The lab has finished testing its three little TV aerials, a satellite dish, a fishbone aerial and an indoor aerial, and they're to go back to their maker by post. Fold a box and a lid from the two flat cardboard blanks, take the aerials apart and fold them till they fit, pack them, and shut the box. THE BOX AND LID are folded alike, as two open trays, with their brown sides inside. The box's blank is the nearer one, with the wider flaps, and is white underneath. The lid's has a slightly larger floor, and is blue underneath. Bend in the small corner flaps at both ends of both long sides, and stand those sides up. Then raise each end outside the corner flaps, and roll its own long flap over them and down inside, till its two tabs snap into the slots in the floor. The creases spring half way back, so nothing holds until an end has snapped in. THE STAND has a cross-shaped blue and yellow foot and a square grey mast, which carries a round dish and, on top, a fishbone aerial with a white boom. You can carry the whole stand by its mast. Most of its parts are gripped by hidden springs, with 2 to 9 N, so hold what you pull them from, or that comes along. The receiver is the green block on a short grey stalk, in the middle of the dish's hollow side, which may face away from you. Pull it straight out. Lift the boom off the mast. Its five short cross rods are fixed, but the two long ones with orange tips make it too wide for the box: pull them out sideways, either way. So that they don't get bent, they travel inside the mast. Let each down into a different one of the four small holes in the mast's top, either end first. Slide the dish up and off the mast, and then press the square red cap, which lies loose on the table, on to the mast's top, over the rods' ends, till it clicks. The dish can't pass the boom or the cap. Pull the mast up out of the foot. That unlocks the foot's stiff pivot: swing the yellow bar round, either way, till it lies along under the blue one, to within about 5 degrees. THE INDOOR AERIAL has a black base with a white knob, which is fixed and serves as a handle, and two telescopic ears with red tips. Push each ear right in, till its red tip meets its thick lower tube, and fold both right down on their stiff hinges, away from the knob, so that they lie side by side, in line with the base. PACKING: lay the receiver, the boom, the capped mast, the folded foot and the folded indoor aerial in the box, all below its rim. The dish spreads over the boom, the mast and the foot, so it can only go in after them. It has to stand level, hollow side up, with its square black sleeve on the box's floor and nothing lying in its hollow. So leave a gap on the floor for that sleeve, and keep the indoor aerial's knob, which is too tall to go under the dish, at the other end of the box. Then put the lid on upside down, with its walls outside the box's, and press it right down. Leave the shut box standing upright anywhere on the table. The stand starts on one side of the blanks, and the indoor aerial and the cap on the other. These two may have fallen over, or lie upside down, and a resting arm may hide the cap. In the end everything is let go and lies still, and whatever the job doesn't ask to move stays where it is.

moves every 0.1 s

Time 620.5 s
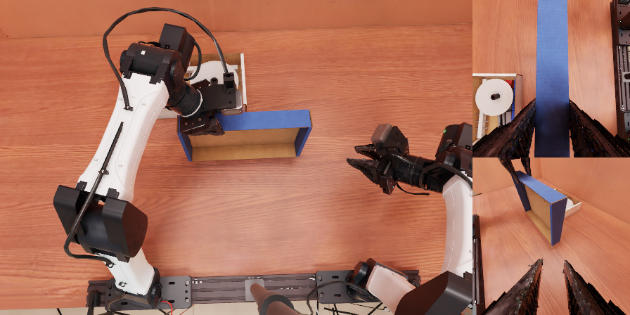C571 R561672312427552544553504584029 L490666329550587500504498400043

R510479510504507500500 L455459512528495500500
R510479509503507501500 L439464512535494501500
R510479509503507501500 L433475508537494503500
R510479510504507500500 L434484507535495504500
R510479511504507500500 L448499514534497504500
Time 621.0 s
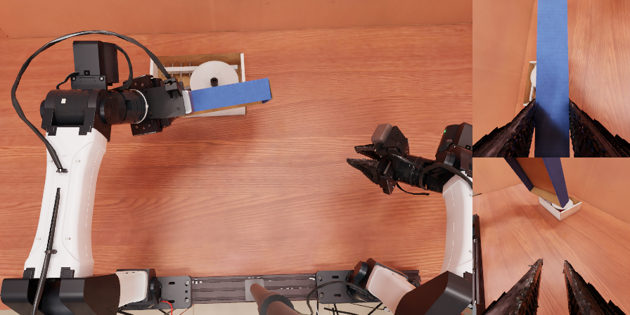C571 R561672312427552544554504584029 L466652334547574549516547413043

R510479510503507501500 L461509519534500504500
R510479509503507501500 L479523524533502503500
R510479510504507500500 L490533528533503502500
R510479510504507500500 L495541533527502501500
R510479510503507501500 L495546536522501501500
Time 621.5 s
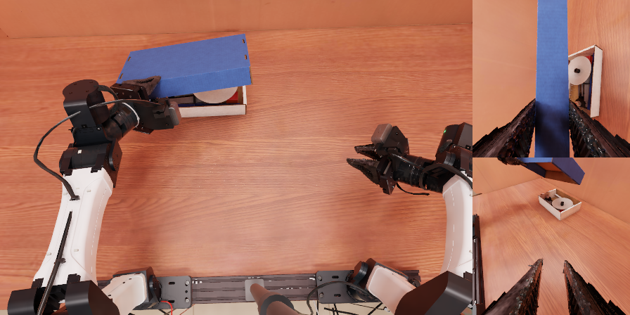C571 R561672312427552544554504584029 L458658348545536582512588454043

R510479510503507500500 L493550545517500500500
R510479510504507500500 L492557550512500500500
R510479510504507500500 L493559540506500500500
R510479509503507501500 L495558528503499499500
R510479510503507501500 L496538514
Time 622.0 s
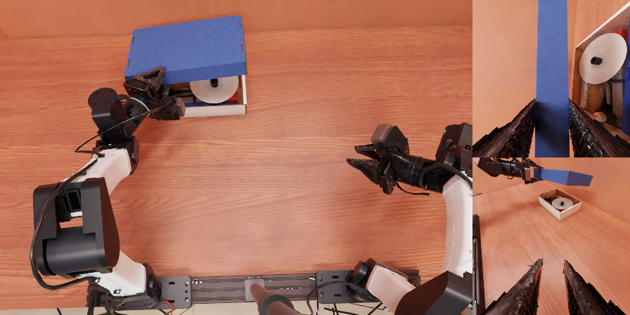C571 R561672312427552544554504584029 L456676364545518588510596474043

R510479510504507500500 L497524506497499499500
R510479510504507500500 L497511502
R510479509503507501500 L496506502
R510479510503507501500 L496506503
R510479510504507500500 L497506503
R510479510504507500500 L497506502
R510479510503507500500 L497506503
R510479510503507501500 L496506503
R510479510503507500500 L496506503
R510479510504507500500 L496506503
R510479510504507500500 L497506503
R510479509503507501500 L497506503
R510479509503507501500 L498506502
R510479510504507500500 L497506502
R510479511504507500500 L497506502
R510479510503507501500 L498506502
R510479510503507501500 L498506502
R510479510503507500500 L498506502
R510479510504507500500 L498506502
R510479510504507500500 L498506502
R510479509503507501500 L498506502
R510479510503507501500 L498506502
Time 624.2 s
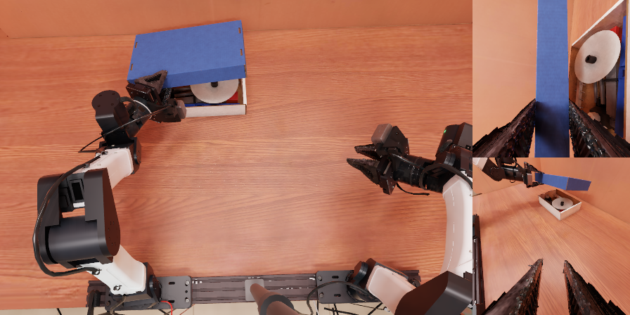C571 R561672312427552544554504584029 L456680365545520587511596473043

R510479510504507500500 L498503502
R510479510504507500500 L499501502
R509479509503507501500 L499499502
R510479510503507500500 L499499502
R510479510503507500500 L496507504501500500500
R510479510504507500500 L494515506502501500500
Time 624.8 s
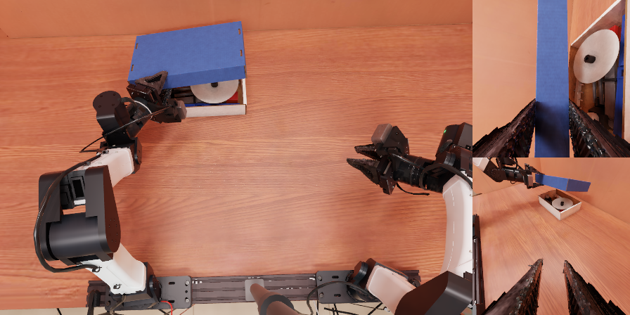C571 R561672312427552544554504584029 L456682365545520587511596473043

R510479510504507500500 L494521505
R510479509503507500500 L494522503
R510479510503507501500 L496519502
R510479510504507500500 L497520500
R510479510504507500500 L502516495
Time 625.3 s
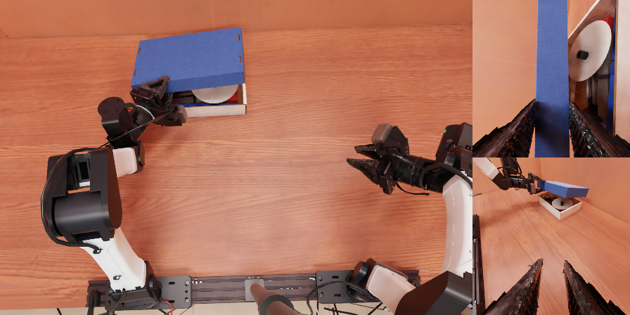C571 R561672312427552544554504584029 L455690367546518587511596474043

R510479509503507500500 L507510489
R510479509503507501500 L512504487
R510479510504507500500 L514500487
R510479510504507500500 L516494488
R510479510503507500500 L514490488503498501500
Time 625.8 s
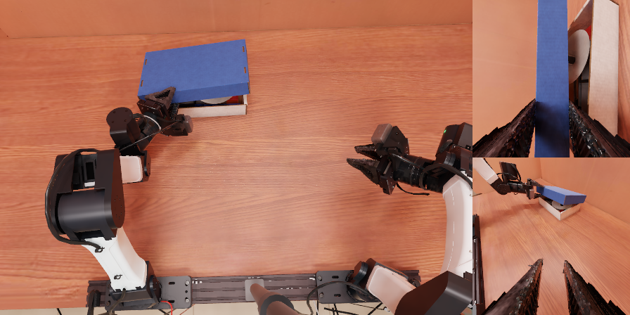C571 R561672312427552544554504584029 L459695362545521587511595471043

R510479510503507500500 L512489490
R510479510504507500500 L512492492503501503500
R510479510504507500500 L512494492503502505500
R510479509503507501500 L513496491503503507500
R509479509503506501500 L513497491503504508500
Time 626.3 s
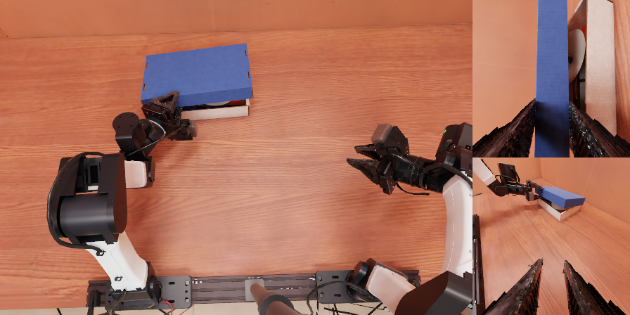C571 R561672312427552544554504584029 L461696359543523588507596472043

R510479510504507500500 L513496491503504508500
R510479511504507500500 L512497492505504506500
R510479510503507500500 L511499492507504504500
R510479510503507501500 L509501492508504503500
R510479510504507500500 L509506494504504502500
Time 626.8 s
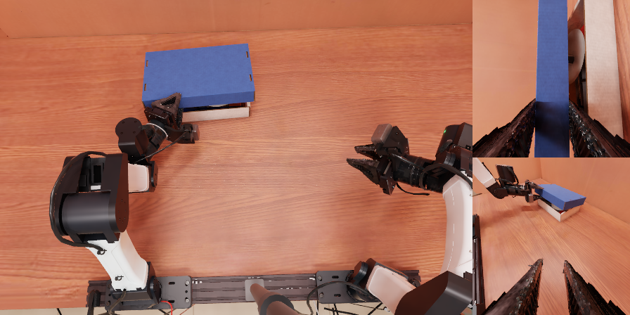C571 R561672312427552544554504584029 L462695358542518589502598479042

R510479510504507500500 L508508494501504502500
R510479510503507501500 L508504495500503501500
R510479510503507501500 L508503496500503501500
R510479510504507500500 L508503496500503501500
R510479510504507500500 L508503496500503501500
R510479510503507501500 L508503496500503501500
R510479510503507501500 L508503496500503501500
R510479510503507500500 L508503496500503501500
R510479510504507500500 L508502497500503500500
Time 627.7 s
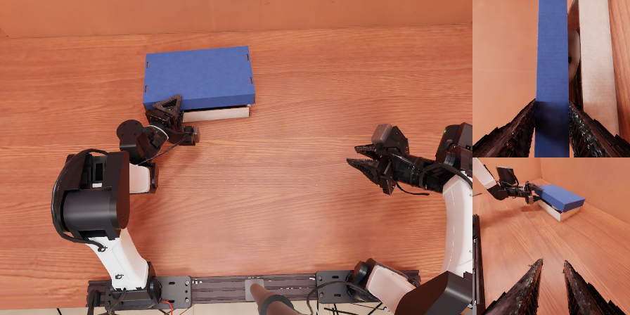C571 R561672312427552544554504584029 L462696357543518589501598480042

R510479510504507500500 L507502497
R510479510503507500500 L505501497
R510479510503507501500 L505501497
R510479510503507501500 L505501497
R510479510504507500500 L505501497
R510479510504507500500 L504501498
R510479510503507501500 L504501498
R510479510503507501500 L504501498
R510479510503507500500 L504501498
R510479510504507500500 L504501498
R510479510504507500500 L504501498
R510479510503507501500 L504501498
R510479510503507500500 L504501498
R510479510503507500500 L504501498
R510479510504507500500 L504501498
R510479510504507500500 L503501498
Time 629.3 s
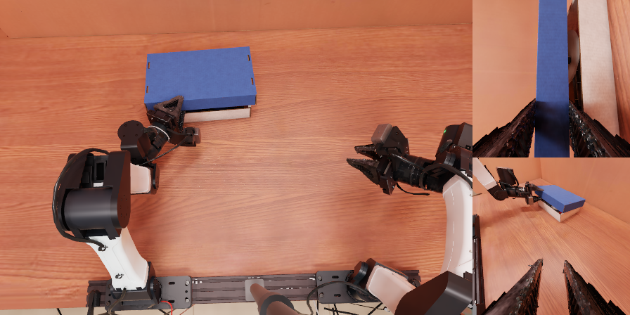C571 R561672312427552544554504584029 L463696357544518588500598480042

R510479510503507501500 L503501499
R510479510503507501500
R510479510504507500500
R510479510504507500500
R510479510503507501500
R510479510503507501500 L500499500499500500490
R510479510503507500500 L500498500
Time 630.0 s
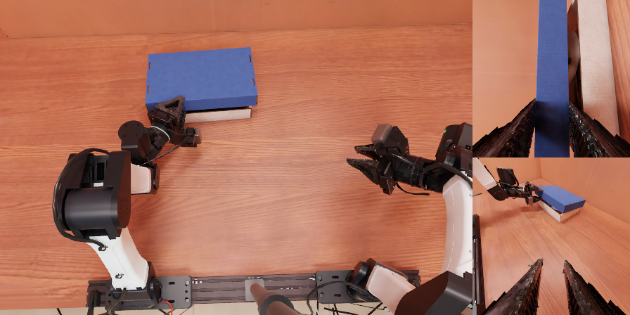C571 R561672312427552544554504584029 L464696357544518588500598480042

R510479510504507500500 L499497501
R510479510504507500500 L499495501
R510479510503507501500 L499494501500499499514
R510479510503507501500 L498491502501499499505
R510479510503507500500 L496489503502498500516
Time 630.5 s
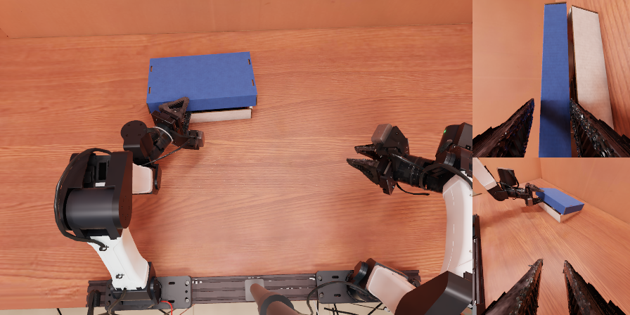C571 R561672312427552544554504584029 L467697356549519585500598479051

R510479510504507500500 L487489506502494501512
R510479510504507500500 L479486497502493501508
R510479510503507500500 L473484488503492501500
R510479510503507501500 L469481481503492501500
R510479510503507500500 L465479481504491502500
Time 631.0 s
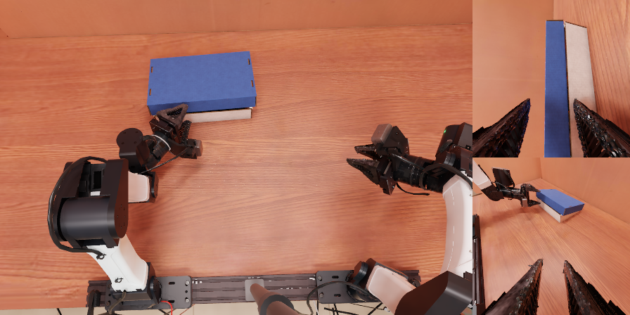C571 R561672312427552544554504584029 L466697348551520583501597476062

R510479510504507500500 L466462485505491502485
R510479510504507500500 L469449487505492503485
R510479510503507501500 L475440496507492503475
R510479510503507501500 L479440502508492503482
R510479510503507500500 L483460509496488495489
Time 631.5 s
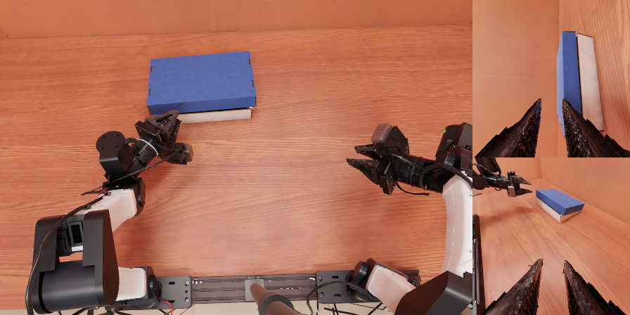C571 R561672312427552544554504584029 L463683341552522582503596472030

R510479510504507500500 L483469517488483487500
R510479510504507500500 L484474523483478482500
R510479510503507501500 L485477525480474479500
R510479510503507500500 L485480528479471479494
R510479510503507500500 L485481530479469479494
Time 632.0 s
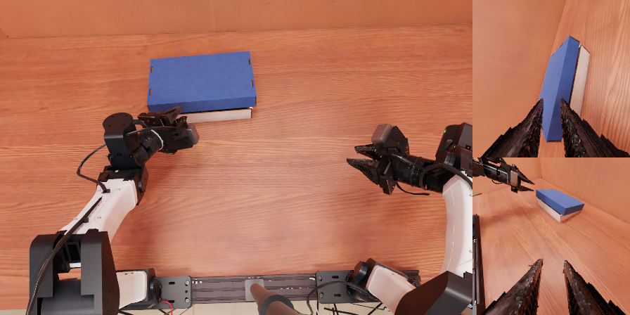C571 R561672312427552544554504584029 L466683344548539578530577443023

R510479510504507500500 L485483532479467480494
R510479510504507500500 L485487533478465480500
R510479510503507501500 L485493534477463481494
R510479510503507500500 L485494534478462483500
R510479510503507500500 L485493534479460485495
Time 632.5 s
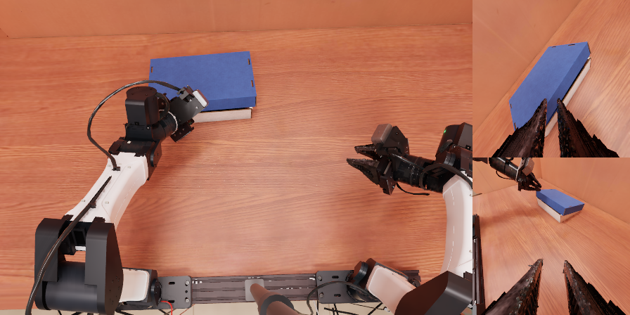C571 R561672312427552544554504584029 L471685351538559571564539434014

R510479510504507500500 L485492534480458486500
R510479510504507500500 L486492535482456488500
R510479510503507501500 L486492536483455489500
R510479510503507501500 L486493536485453492495
R510479510503507500500 L485492537487451494495
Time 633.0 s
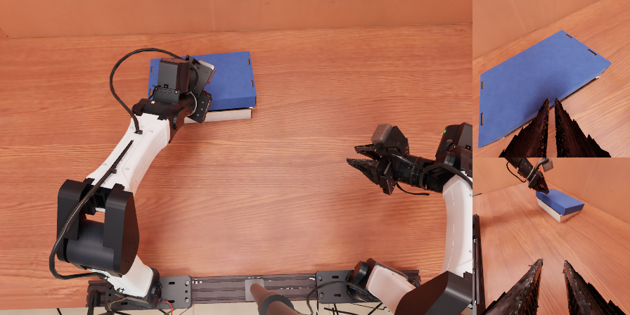C571 R561672312427552544554504584029 L477690359522579558591504459007

R510479510504507500500 L486492537491450496492
R510479510504507500500 L486491538493449498495
R510479510503507501500 L481489530499460501500
R510479510503507500500 L476485524505472504500
R510479510503507500500 L472482516507481506500
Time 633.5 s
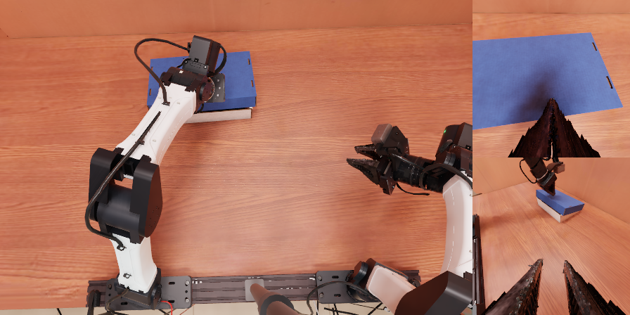C571 R561672312427552544554504584029 L480693365506587549600494498000

R510479510504507500500 L473481515507487507500
R510479510504507500500 L475483514506490508500
R510479510503507501500 L476484513506492508500
R510479510503507501500 L476484513506492508500
R510479510503507500500 L476486513506493508500
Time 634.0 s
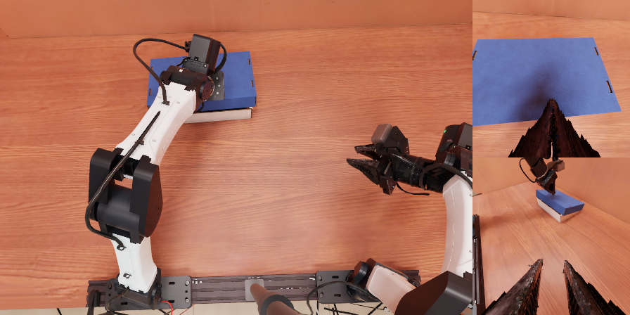C571 R561672312427552544554504584029 L480692366505586550600494501000

R510479510504507500500 L476485513506493508500
R510479510504507500500 L476486513506493509500
R510479510503507501500 L476486513506493509500
R510479510503507501500 L476485513506493508500
R510479510503507500500 L476485513506493508500
R510479510504507500500 L476485513506493508500
R510479510504507500500 L477486512506493508500
R510479510503507500500 L476486513506493508500
R510479510503507500500 L476486513506493508500
R510479510503507500500 L476486512506493508500
R510479510504507500500 L476486512506493508500
R510479510504507500500 L476486512506493508500
R508482508503506501500 L476486512506493508500
R507482507502506501500 L476486512506493508500
R507482507503506501500 L479486512506494508500
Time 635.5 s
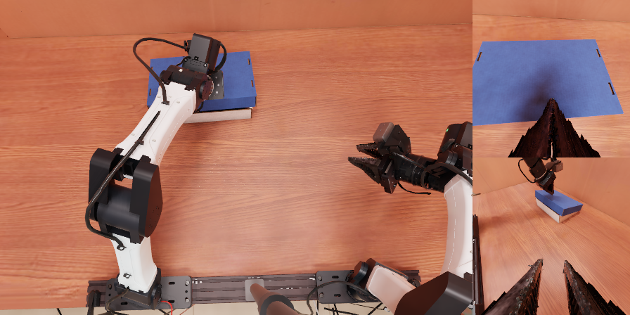C571 R562671313427552545554503584029 L479691367502586551600496503000

R507483507503506501500 L482488510505495507500
R507483507502506501500 L485492507503496505500
R507483507502506501500 L487494505502497504500
R507483507502506501500 L488495505502497504500
R507483507502506501500 L488496504502497504500
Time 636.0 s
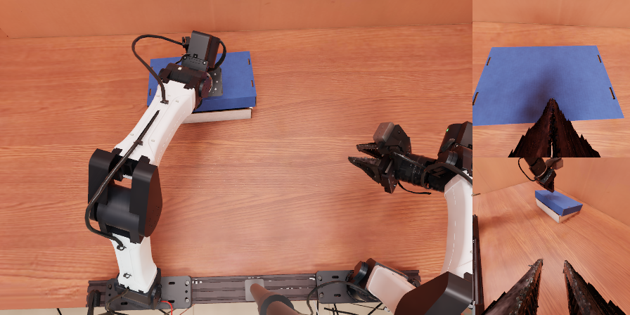C571 R562671313428552546555503584029 L477689368500585553600498504000

R507483507502506501500 L488496504502497504500
R505486505502505501500 L488496503501497504500
R503491504501503501500 L488496503501497504500
R501496502 L489496504502497504500
R501498502 L489497503501497504500
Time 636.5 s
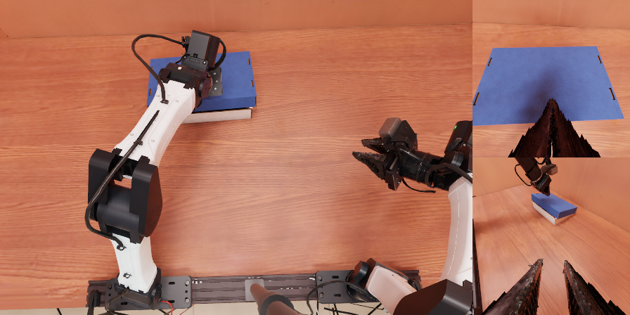C571 R563667314429551549557501582029 L477689368499584554600498505000

R501498502 L489497503501498504500
R501498502 L489497503501498504500
R501498502 L489504501501497504500
R501499501 L490510499501497504500
R501499501 L490517497501497504500
L489525491498496504500
L489523491498496504500
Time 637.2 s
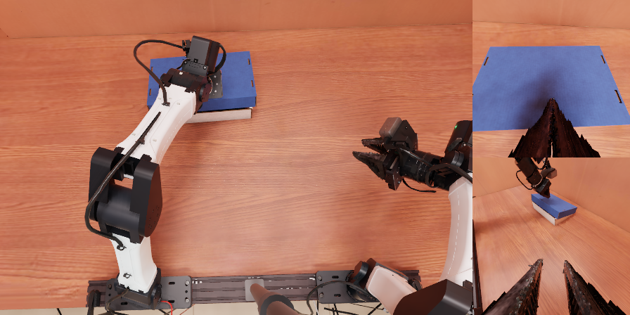C571 R563667314429550549558501582029 L477692368499583555600498505000

L489519494499497504500
L489517495499497504500
L489518495498497504500
L489519495498497504500
L490521495498497504500
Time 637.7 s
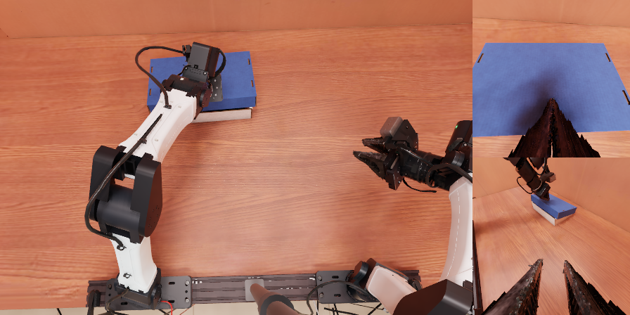C571 R564667314429550550558502581029 L477696368499583556600497506000

L489525493497497504500
L487526490497497505500
L486526489497497505500
L486529484496498505500
L485533481494498505500
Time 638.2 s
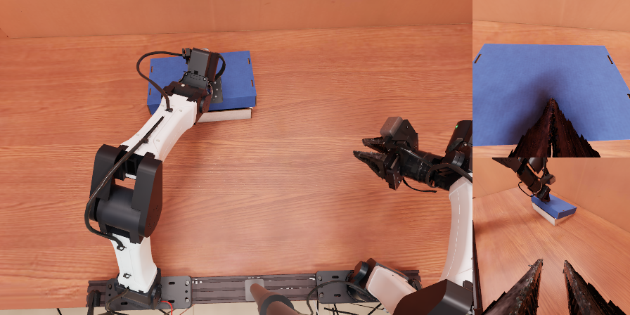C571 R564667314429550550558501581029 L477697370499579561600496507000

L484537478492498505500
L484539474490498506500
L484540470490498506500
L484541467489498506500
L484543463488498507500
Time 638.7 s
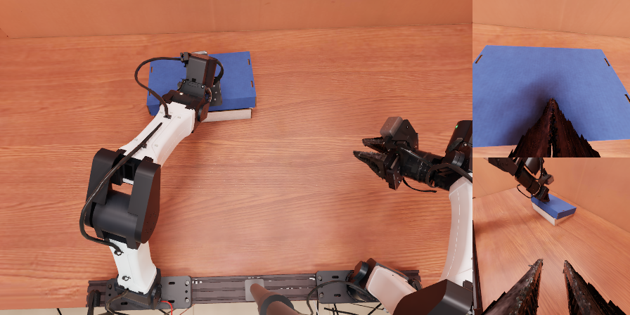C571 R564667314429550550558501581029 L477697369500576565600494506000

L484545462487498507500
L483547461486498507500
L483551461485498507500
L483554461485498507500
L483556461484498508500
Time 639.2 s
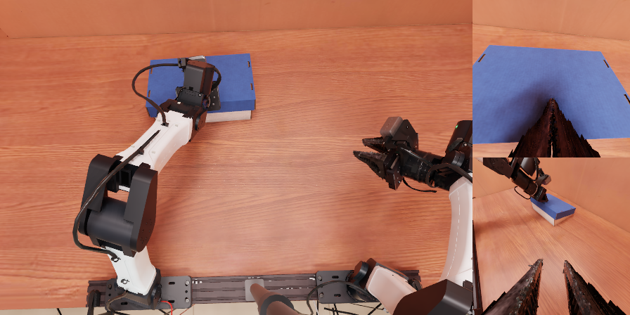C571 R564667314429550550558501581029 L476697367501573568599492507000

L483556462482498508500
L482558461482498508500
L483558461481498508500
L482559460481498508500
L482560461481498508500
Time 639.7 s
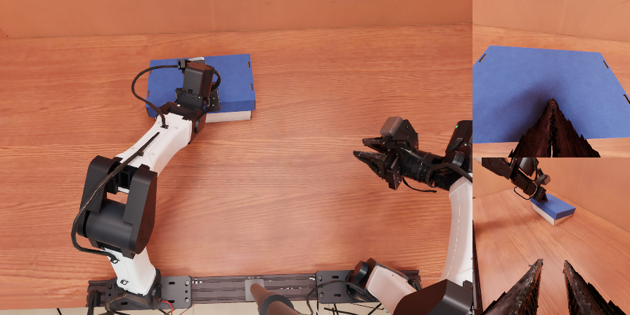C571 R564667314429550550558501581029 L476697366501572569599492506000

L483559462481498508500
L482561460481498508500
L482560460481498508500
L482561460480498509500
L482560461480498509500
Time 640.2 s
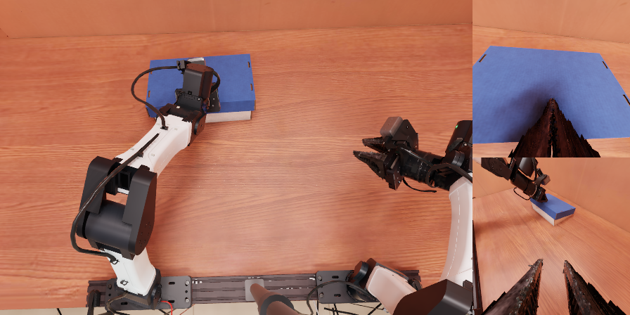C571 R564667315429550550558501581029 L476697366502571570599491506000

L482560461480498509500
L482560461480498509500
L482560461480498509500
L482560461480498509500
L483560461480498509500
L482560461480498509500
L482560461480498509500
L482560461480498509500
L483560461480498509500
L483560461480498509500
L500500500500500500500
hold
L499506496
L497507495497500501500
L497511494497500501500
L498514493497500501500
L498518492497500501500
L497521491497500502500
L497523485496499502500
L497525479495499502500
L497527475494499503500
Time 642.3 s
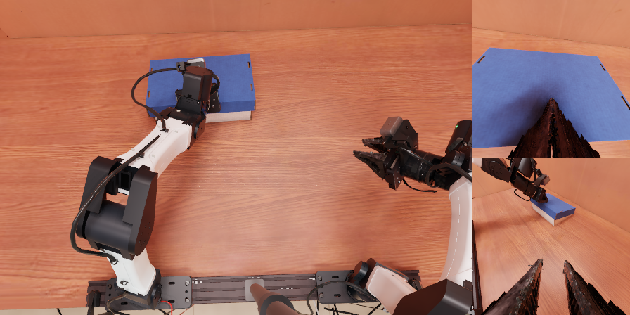C571 R564667315429550550558501581029 L476697367503568573599489506000

L497528471493500503500
L497528471492500503500
L497528473491500504500
L497529473491500504500
L497531471491500504500
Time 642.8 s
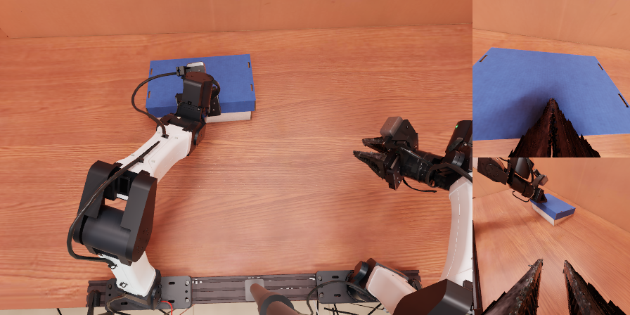C571 R564667315429550550558501581029 L476697364503566575599489506000

L497532469490500504500
L497533469490500504500
L497532473490500503500
L497513488496499502500
L497508492
